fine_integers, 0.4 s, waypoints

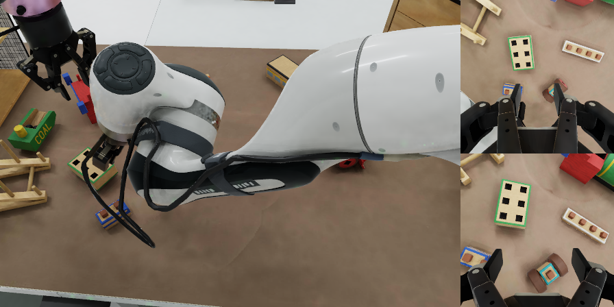R 435 284 142, 34 36 -87, 90 -41 18, 85. L 480 355 251, 0 0 -100, 80 -60 -1, 45. Camera -7 -2 703, 61 9 -79, 9 -100 -4
43516,28374,14208,-24278,-16436,-7546,8483,48016,35531,25074,-28040,-14035,40,4537

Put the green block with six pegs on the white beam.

42872,34005,10966,-23319,-13898,-8879,8530,48027,35528,25063,-28036,-14042,47,4526
